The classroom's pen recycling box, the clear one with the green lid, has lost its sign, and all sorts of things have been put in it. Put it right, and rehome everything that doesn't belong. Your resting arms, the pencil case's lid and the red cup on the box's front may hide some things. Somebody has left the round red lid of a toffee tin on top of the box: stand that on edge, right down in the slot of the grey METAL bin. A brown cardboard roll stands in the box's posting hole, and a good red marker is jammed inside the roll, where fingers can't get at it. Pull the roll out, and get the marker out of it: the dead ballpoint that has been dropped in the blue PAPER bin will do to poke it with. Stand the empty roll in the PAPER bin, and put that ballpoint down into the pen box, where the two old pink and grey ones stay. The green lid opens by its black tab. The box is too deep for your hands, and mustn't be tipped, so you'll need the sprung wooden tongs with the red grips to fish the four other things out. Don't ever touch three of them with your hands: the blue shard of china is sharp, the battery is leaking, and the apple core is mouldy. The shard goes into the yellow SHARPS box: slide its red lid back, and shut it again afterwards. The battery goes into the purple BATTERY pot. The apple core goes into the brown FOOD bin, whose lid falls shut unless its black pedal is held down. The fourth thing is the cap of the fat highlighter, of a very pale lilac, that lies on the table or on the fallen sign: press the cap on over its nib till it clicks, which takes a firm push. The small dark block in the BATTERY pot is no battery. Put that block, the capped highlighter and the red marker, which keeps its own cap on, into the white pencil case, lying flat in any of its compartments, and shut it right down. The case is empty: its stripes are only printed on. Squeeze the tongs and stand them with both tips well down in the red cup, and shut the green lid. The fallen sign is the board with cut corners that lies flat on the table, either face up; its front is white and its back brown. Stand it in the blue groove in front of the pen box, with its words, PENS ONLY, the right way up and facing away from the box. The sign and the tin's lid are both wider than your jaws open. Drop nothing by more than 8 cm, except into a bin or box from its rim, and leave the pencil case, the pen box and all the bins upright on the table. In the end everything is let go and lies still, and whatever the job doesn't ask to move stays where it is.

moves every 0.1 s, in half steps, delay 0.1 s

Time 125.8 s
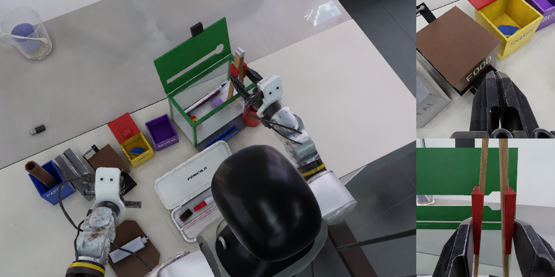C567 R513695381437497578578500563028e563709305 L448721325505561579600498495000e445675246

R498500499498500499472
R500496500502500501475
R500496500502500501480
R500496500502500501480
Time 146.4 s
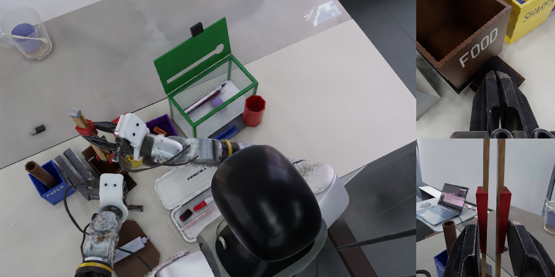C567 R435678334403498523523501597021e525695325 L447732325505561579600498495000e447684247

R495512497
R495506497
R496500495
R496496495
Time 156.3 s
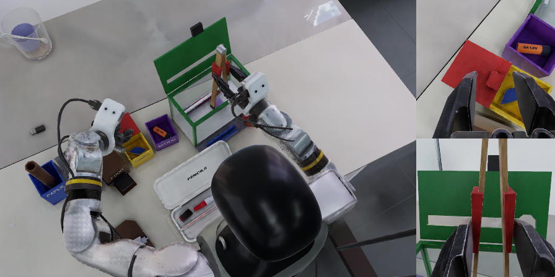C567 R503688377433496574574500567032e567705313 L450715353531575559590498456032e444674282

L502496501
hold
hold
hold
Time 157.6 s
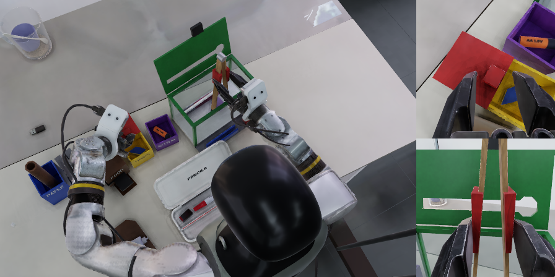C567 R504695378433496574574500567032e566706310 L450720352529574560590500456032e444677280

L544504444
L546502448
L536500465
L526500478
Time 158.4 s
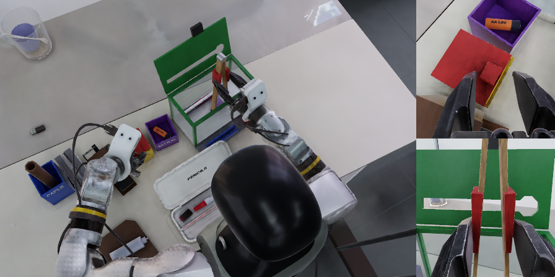C567 R503695378433496574574500567032e566707309 L458719341529574560590501456032e442677269

L503486499
L500484500
L499484502
L498486499
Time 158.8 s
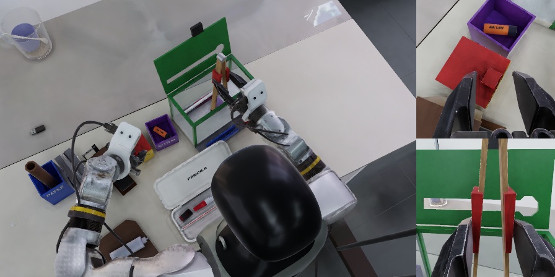C567 R503695378433496574574500567032e566707309 L458717341530574560589500455032e442676269

L498486499
L497488501
L499490502
L500496500
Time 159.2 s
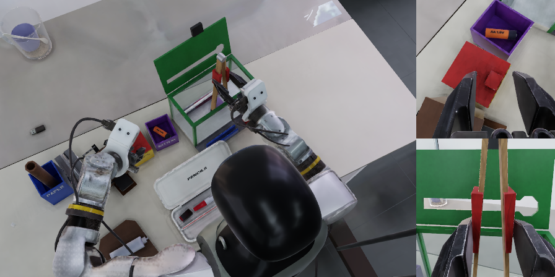C567 R503695378433496574574500567032e566707309 L458714342530574560589500455032e442675270

hold
hold
hold
R500500500498500499490
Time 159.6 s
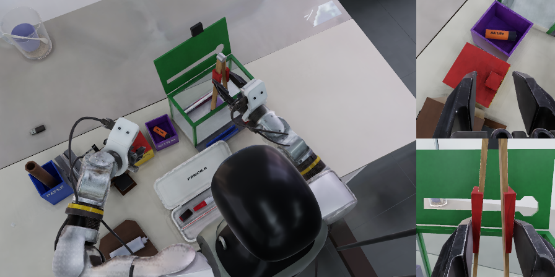C567 R503695378433496574574500567032e566707309 L458713342530574560589500455032e442675270

hold
R500500500498500499471
R500498500500500500474
R500498500500500500476
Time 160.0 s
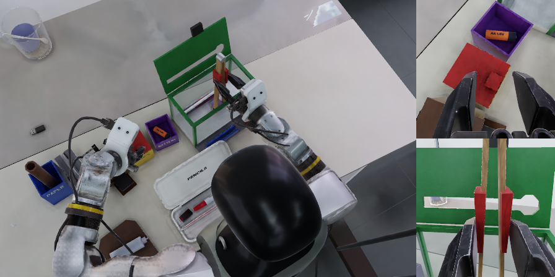C567 R503695377433497574574500567025e566707309 L458713342530574560589500455032e442675270

R502498501500500500476
R500498500500500500476
hold
hold
hold
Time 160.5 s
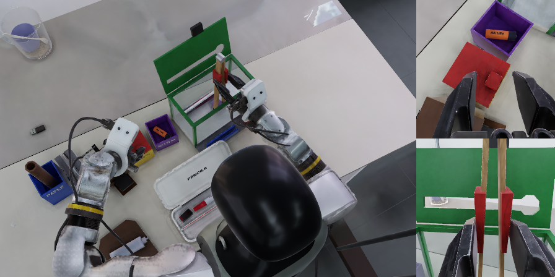C567 R503695377433497574574500567025e566706310 L458714342530574560590500455032e442675270

hold
R501466503 L504478521511494493505
R501434503 L511458541523488484505
R502414501 L511450548527484481500
R503418499 L508450546524486482500
R503422499 L506452541522488485500
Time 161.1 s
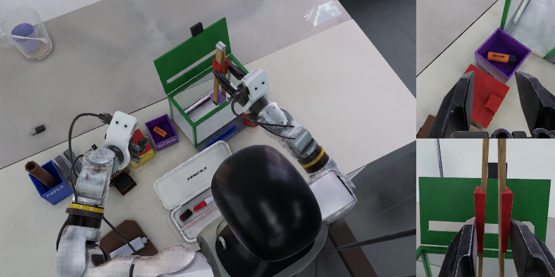C567 R503683378432496574574500568025e566704315 L460708348532565569592496461036e442677271

R504452500 L505468528515492490500
R504454500 L505466528517492491500
R507444504 L507464532518492489500
R505424503500502500490 L510456538521490487500
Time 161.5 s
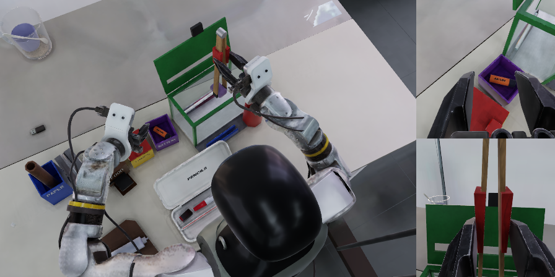C567 R503669377432495573573500568025e565700323 L461701354532554578594493467036e443679273

R507456504 L506470526514492492500
R528472512511500497490 L506460534519490488500
R548472521523498497490 L508448546525486485500
R566466526536496498490 L514434556533484480500
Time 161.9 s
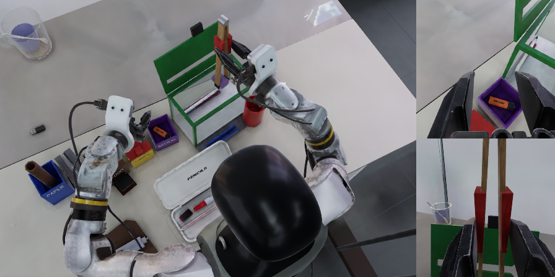C567 R505663377431494572572496569025e564697327 L462697359530545584595489471036e444681276

R569472528542494499490 L510430559533482480500
R580484526545492498490 L510426559534484481500
R586490522546490497490 L508428558534484481500
R563492515532494497490 L504448537523488488500
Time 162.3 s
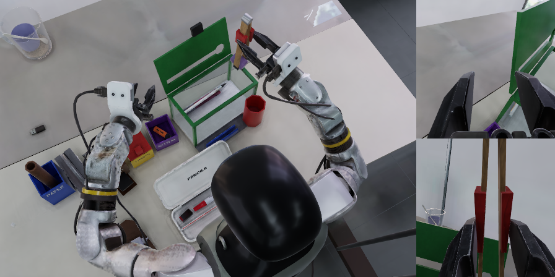C567 R516660380426480564567479571025e573697321 L464686369526525593596480479036e448684281

R559510506519492495490 L502470517512494495500
R560530496510486490490 L500484504506498501500
R575544497507484488490 L505486503
R552524498506490494490 L508488502
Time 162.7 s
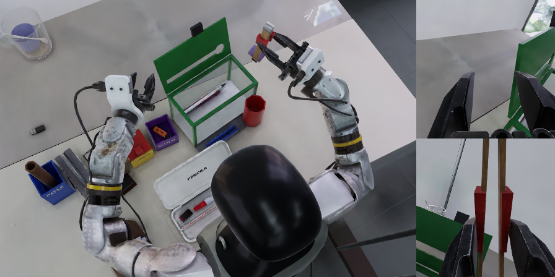C567 R526664380420477555559468574025e576698316 L463683372522518596596477482036e449685284

R548530493500490493490 L508490502
R548544484493486489490 L508490502
R558558483487484486490 L506494501
R555554476485482487490 L504498500
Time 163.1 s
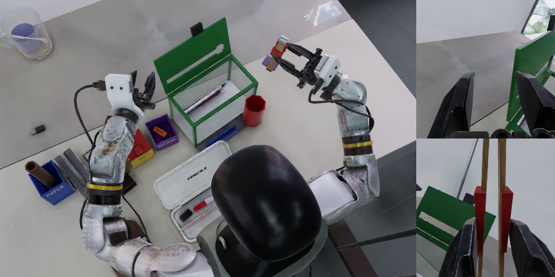C567 R534671378413483547550466580025e579697313 L464681372523516596596478481036e450685284

R554556471482480487490
R545548475484484491490
R540544467481480493490
R535544456475476495490
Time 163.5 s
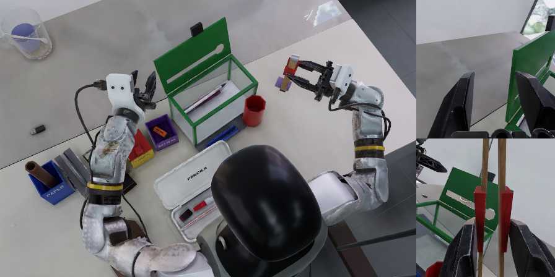C567 R541681373407494537537471588025e582696309 L464681372523516596596478481036e450685284

R523532444469474501490
R510518439468476507490
R496514440471478511490e522484466
R491514448474482513490e517486471
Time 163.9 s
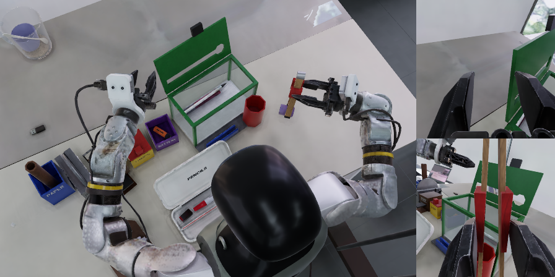C567 R543688362402499522522487597025e585694305 L464681372523516596596478481036e450685284

R489518459478484510490
R496520479489492507490
R503526490494498503490
R505528499
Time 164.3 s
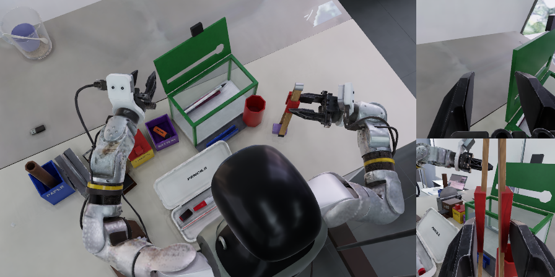C567 R541691356401496514514499599025e586693302 L464681372523516596596478481036e450685284

R506526501
R506524501e504494500
R507522500e508490502
R507520500497500501490
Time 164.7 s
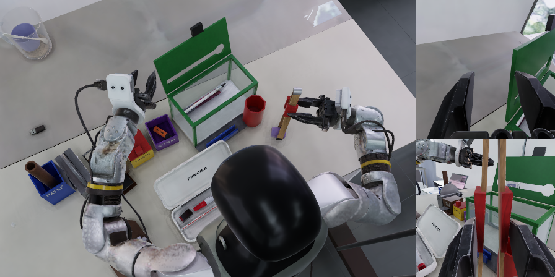C567 R541695355401496513513499599025e585695302 L464681372523516596596478481036e450685284

R506518501
R508514502
R508510502
R508506502
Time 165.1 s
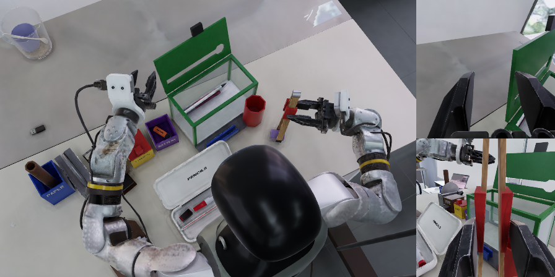C567 R541697355401495513513499599025e585694302 L464681372523516596596478481036e450685284

R506506501
R506504501
R506504501
R506504501
R504502500
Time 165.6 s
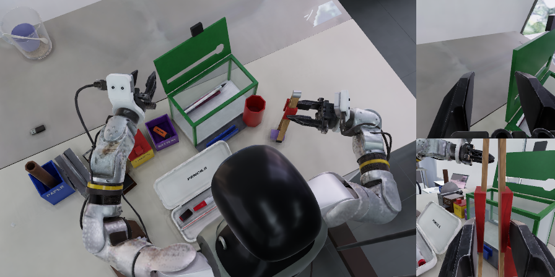C567 R541697356401495513513500599025e585694302 L464681372523516596596478481036e450685284

hold
hold
hold
hold
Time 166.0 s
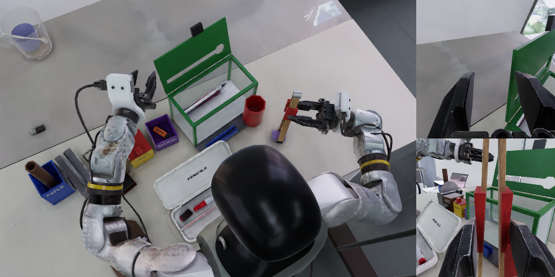C567 R542698355401496514514500599025e585694302 L464681372523516596596478481036e450685285

R502498501500500500514 L519500518
R502498501500500500506 L539500536
L541502533499500509500
L531506518501500519500
R499470502500502500500 L521506500503502527500
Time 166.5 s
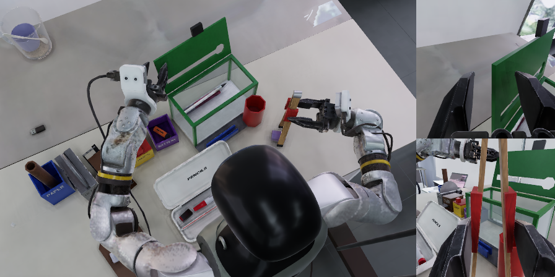C567 R542697356401496514514500599034e586694302 L471680377524516596596481479036e452685289

R498442503e530458496 L520502489506504534500
R495436504502502501507e529456498 L512498486506504529500
R493430512505506503500 L510498487507504527500
R494424518507512504500 L510500487506504526500
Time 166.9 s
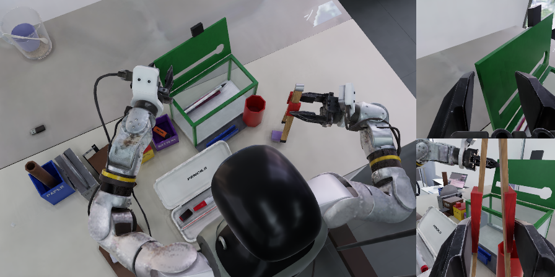C567 R542688356401497515515500599034e590687302 L474681376522517596597501477036e451684289

R492416521511514502500 L512500486507506527500
R494438515508510502500 L510500490505504519500
R483442518502512504500 L511500488505504519500
R472440525499516506500 L514500487505506524500
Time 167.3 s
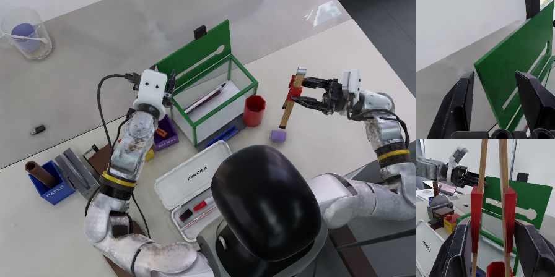C567 R540678359402496521521496598034e592683303 L475681374522517596596514476036e450683287

R461432528499518506500 L516500484506506529500
R475454520499512506500 L510502490505504519500
R469492521498506508500 L514502487505506519500
R460524530498504511500 L518504485507506525500
